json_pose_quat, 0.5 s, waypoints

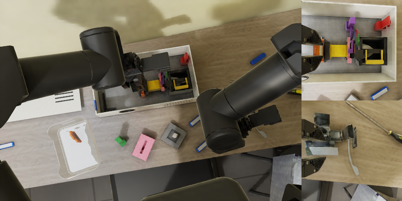R 215 -262 109, 7 -38 -92, -99 -17 0, 33. L 412 33 125, 0 -21 -98, -100 -1 0, 22. Camera 202 34 990, 16 -3 -99, -16 -99 0
{"right": {"position": [0.215, -0.262, 0.109], "rotation": [0.128, 0.749, -0.632, 0.152], "gripper": 0.033}, "left": {"position": [0.412, 0.033, 0.125], "rotation": [0.076, 0.705, -0.701, 0.077], "gripper": 0.022}}

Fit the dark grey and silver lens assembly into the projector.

{"right": {"position": [0.214, -0.262, 0.109]}, "left": {"position": [0.412, 0.032, 0.108], "rotation": [0.075, 0.705, -0.701, 0.076], "gripper": 0.000}}
